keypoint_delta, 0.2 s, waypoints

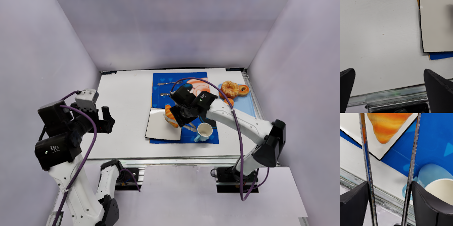R 55 671 350, -24 91 34, 84 1 55, 50. L -282 528 289, 13 58 80, 99 -1 -16, 81. Camera 863, -2 86 51, 100 2 0

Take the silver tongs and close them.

R476527500508503502498500498 L500500500505500499496500501
